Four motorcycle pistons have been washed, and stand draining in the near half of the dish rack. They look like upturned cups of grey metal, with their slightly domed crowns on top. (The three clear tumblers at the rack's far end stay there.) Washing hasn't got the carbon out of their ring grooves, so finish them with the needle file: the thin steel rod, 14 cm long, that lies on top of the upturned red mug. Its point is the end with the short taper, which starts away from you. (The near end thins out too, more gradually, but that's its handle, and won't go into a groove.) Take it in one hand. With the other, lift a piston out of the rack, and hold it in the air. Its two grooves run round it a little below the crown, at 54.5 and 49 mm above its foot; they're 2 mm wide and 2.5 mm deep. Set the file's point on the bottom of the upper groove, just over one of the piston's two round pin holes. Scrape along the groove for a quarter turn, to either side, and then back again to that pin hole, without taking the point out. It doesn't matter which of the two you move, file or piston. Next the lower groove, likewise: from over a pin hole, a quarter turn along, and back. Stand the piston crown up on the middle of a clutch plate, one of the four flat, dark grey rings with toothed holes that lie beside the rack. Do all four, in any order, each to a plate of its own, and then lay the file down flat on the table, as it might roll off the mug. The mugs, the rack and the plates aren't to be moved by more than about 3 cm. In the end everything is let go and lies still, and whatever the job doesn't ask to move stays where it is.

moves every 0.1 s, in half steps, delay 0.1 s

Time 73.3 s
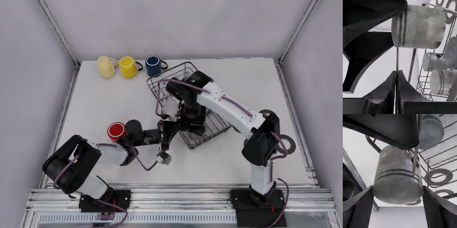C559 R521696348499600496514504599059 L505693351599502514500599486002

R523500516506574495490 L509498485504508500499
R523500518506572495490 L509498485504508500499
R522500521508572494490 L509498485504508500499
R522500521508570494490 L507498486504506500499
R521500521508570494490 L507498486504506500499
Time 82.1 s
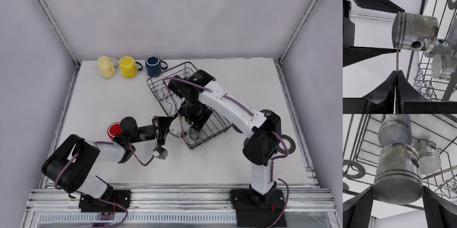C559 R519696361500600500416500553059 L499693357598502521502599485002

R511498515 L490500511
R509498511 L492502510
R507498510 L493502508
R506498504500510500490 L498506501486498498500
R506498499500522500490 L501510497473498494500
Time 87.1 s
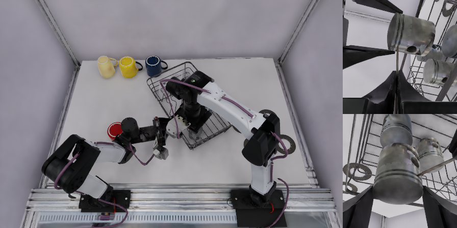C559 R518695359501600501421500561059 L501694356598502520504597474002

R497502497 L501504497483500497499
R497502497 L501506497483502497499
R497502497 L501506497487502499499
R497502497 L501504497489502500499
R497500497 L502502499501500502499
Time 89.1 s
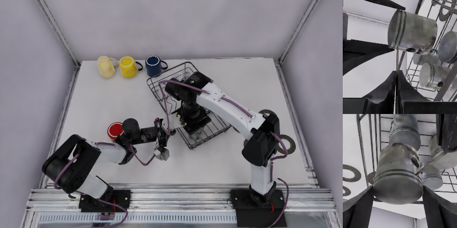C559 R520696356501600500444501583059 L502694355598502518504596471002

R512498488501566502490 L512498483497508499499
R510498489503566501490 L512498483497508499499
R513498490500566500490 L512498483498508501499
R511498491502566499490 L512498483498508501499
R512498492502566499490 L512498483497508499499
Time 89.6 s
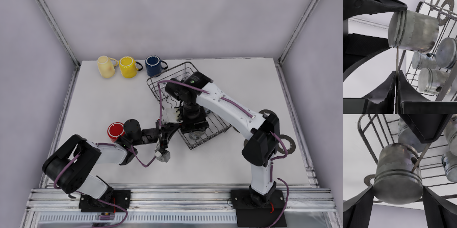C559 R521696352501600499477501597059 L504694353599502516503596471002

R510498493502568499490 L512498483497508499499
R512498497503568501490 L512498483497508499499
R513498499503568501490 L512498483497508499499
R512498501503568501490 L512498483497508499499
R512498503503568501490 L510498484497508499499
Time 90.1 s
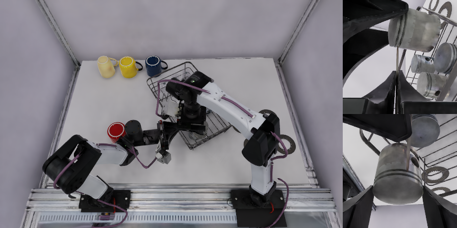C559 R522696349501600499513501599059 L505694351599502514502596471002

R510498502503568501490 L509498487497506499499
R509498505503568501490 L509498487497506499499
R509498505503568501490 L509498487497506499499
R508498507503566501490 L508498488497506499499
R508498507503564501490 L506498489497506499499
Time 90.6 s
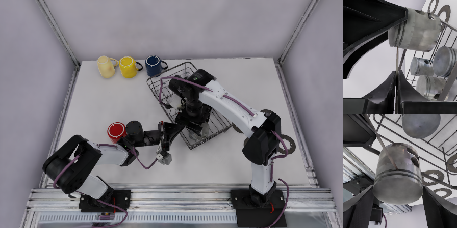C559 R523696348501600499548501588059 L506694350599502513502596471002

R507498510503556501490 L507498490497506499499
R508498512503550501490 L507498490497506499499
R508498514504532500490 L505498491497506499499
R508498514504518498490 L505498491497506499499
R508498514504510498490 L505498491497506499499
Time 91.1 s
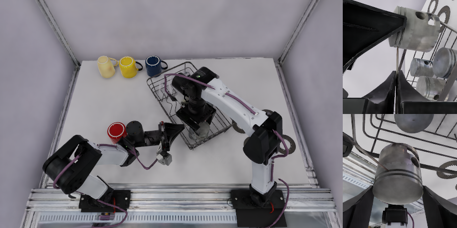C559 R524696348500600498569501572059 L506694350599502512502596471002

R508498512504506498490 L503498492
R508498514504506500490 L504498494
R507498515504506500490 L504498494
R507500515504506500490 L505498496
R505500515504504500490 L503498497
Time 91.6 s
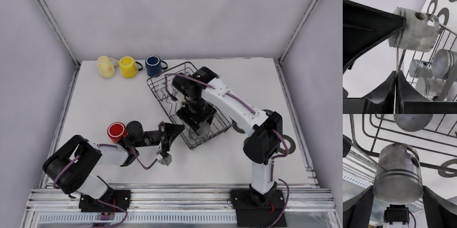C559 R524696348501600498571501571059 L506694349599502511502595470002

R501500513
R499500507
R496500506 L500498504
R497498503 L501498506
L499498507
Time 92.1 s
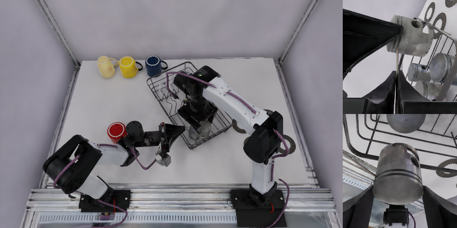C559 R525696349501600500572499569059 L507694348600502508501595469002

L499498507
L499498507
L499498507
L499498507
L499498507
L499498507
L500498504
L500498504
L499498503
L499498503
R497498497
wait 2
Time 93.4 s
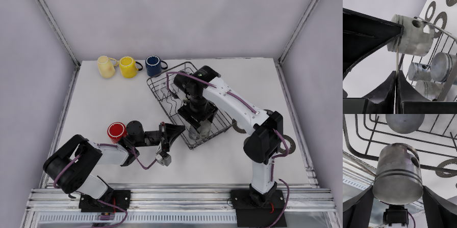C559 R525696350501600500572499569059 L507694348600502509501595469002

R497498499500492500490 L498498501
R500498500500484500490 L499498503
R500498500500472500490
R500500500500462500490 L496500502
R498500501500450500490 L496500502500498500499
R497500499499442498490 L495500504
R497500499499436498490 L495502504
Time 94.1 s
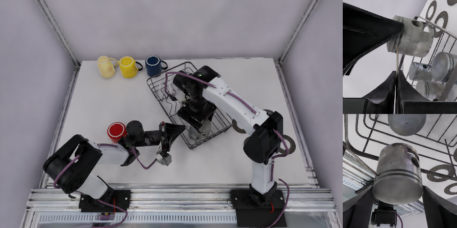C559 R525696351500600501560499580059 L507694349600502509501595470002

R496500500499434498490 L494500505
R496500500499434498490 L494500505
R494500501499434498490 L493500508500498500499
R492500501499434498490 L491500509
R492500501499434498490 L490500511500496500499
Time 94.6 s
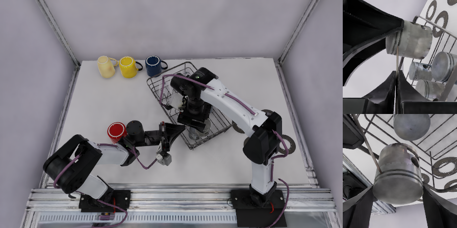C559 R525696352500600501529499596059 L507694349600502509501595470002

R490500502499434498490 L488500512
R490500502499434498490 L487500515500494500499
R488500503499432498490 L485500516500494500499
R487500501498432496490 L484500518500494500499
R487500501498432496490 L482500519500492500499
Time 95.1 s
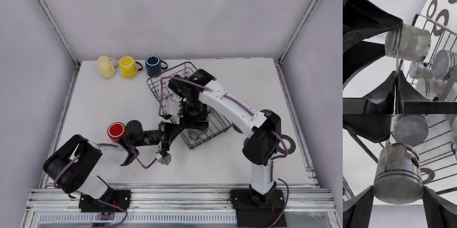C559 R523696354500600501494499600059 L506694349599502510502595470002

R487500501498432496490 L483500521500492500499
R487500501497432497490 L481500522500492500499
R487500501497432497490 L480500524500490500499
R487500501496430495490 L478500525500490500499
R488502499496430495490 L480500524500490500499
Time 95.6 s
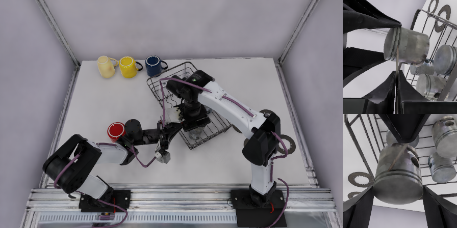C559 R521696357499600503459497591059 L505694351599502512502595470002

R488502499496430495490 L479500522500490500499
R488502499496432495490 L478502525500490500499
R490502498496438495490 L478502523500490500499
R493502494495446494490 L478502523500490500499
R498504490495464494490 L481502522500490500499
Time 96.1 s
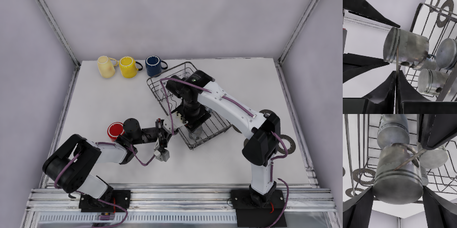C559 R518695360498600503429496571059 L503694353599501515503595470002

R503504488495478494490 L482502519498492501499
R506504484495488494490 L484502518498492501499
R506504484495492494490 L484502518498492501499
R507504481493494494490 L485502516498492501499
R508504483493494494490 L485502516498492501499
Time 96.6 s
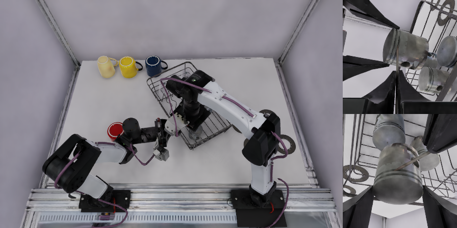C559 R517695361498600504423496563059 L503694354599501515503595470002

R510504482493496494490 L487502515498492501499
R510504482495498494490 L489502514500492500499
R508504488496500495490 L494500507
R504504494 L499500498
R502502504 L505500491
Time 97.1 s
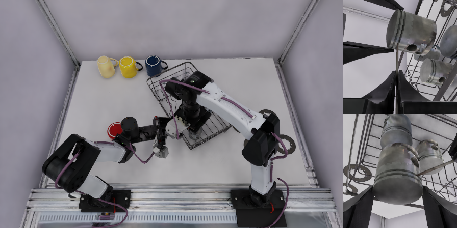C559 R517695358501600500420500561059 L500694357598502521505595470002

R504502509 L505500487500506500499
R505502511 L507500486500508500499
R502502510 L505500487500508500499
R501500508 L506498489
R502498510 L504496489
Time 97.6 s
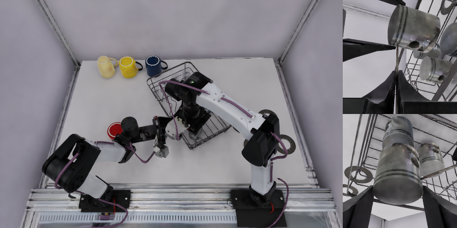C559 R517696357501600499420501560059 L500695358598502522505595469002

R501498508 L504496489
R501498508 L504496489
R502496505 L503496492
R502496505 L502496495
R502496504 L500496496
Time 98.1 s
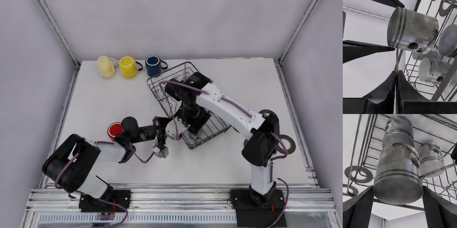C559 R517696357501600499420501561059 L500695357598503520504595469002

L499496498
L499496498
L498496501
L500496500
hold
hold
L499496503
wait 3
R505500511500488500490 L494500507500496500499
R509500520500476500490 L490500511500494500499
R508500518499476498490 L490498511500494500499
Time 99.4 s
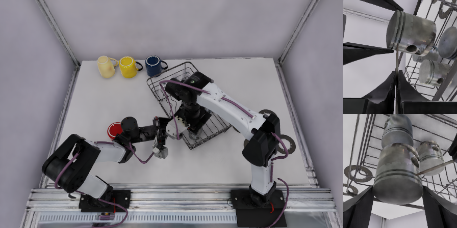C559 R518696358500600500420500560059 L500694356598502519504595469002

R511502519499478498490 L489500514500494500500
R508502514499482498490 L484510518496492502500
R508502512499486498490 L485520520494492505500
R507502510497488499490 L485524520492492506500
R506502508497490499490 L488526517492492506500
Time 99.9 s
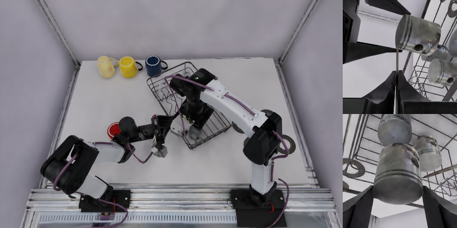C559 R520696362500600501416499554059 L499691357598498521507596473001

R502502505497490499490 L489526514492494506500
R501502502499492498490 L491526513492494506500
R498502496499504498490 L493526510494496507500
R501502493499516498490 L497524508497496508500
R497502488497516499490 L498526505497498508500
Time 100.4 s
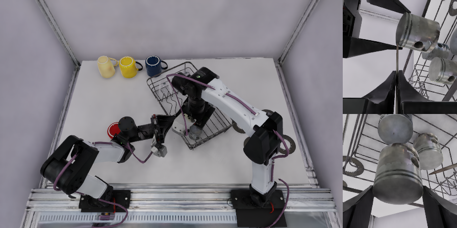C559 R521696363500600501416499554059 L499691358598498521507596474002

R492502486498512501490 L500526504496498506500
R492502486 L500526504494498507500
R493502490 L500526504493498508500
R494502492 L500530504491498509500
R494502492 L500530504490498507500
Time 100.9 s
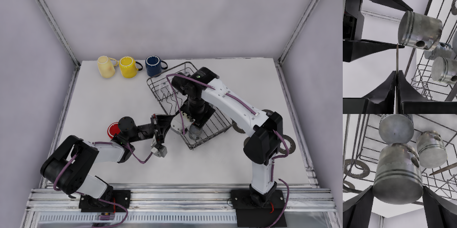C559 R521696363500600501420499560059 L499690358598498521507597477002

R494502492 L500530504490498507500
R494502492 L499530503490498507500
R495502494 L499528503490498507499
R498502496 L499524503492498506499
L501520502494498505500
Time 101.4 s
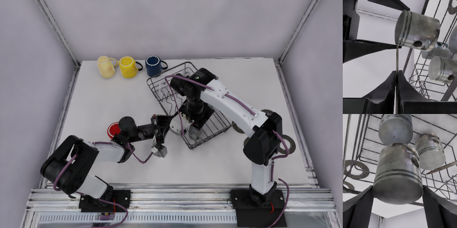C559 R520696362500600501420499559059 L499692358598500521506597475002

L501512502
L501506502
hold
hold
hold
